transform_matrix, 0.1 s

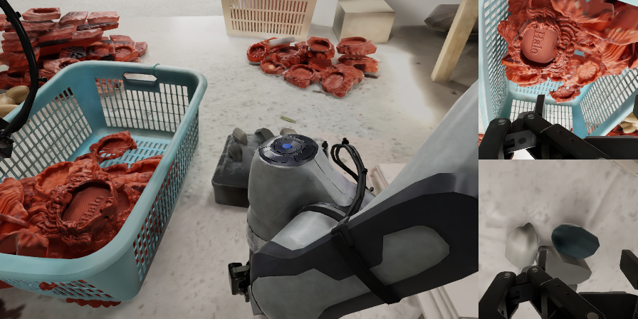R 287 -33 88, 0 0 -100, -17 98 0, 76. L 344 366 390, 47 1 -88, -2 100 0, 88. Camera -4 36 672, 75 -4 -66, -5 -100 0
right matrix: -0.985 -0.174 0.003 0.287 -0.174 0.985 0.000 -0.033 -0.003 -0.001 -1.000 0.088; gripper: 0.076
left matrix: -0.883 -0.017 0.469 0.344 -0.015 1.000 0.009 0.366 -0.469 0.001 -0.883 0.390; gripper: 0.088

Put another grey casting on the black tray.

right matrix: -0.984 -0.177 0.001 0.286 -0.177 0.984 -0.001 -0.034 -0.001 -0.001 -1.000 0.074
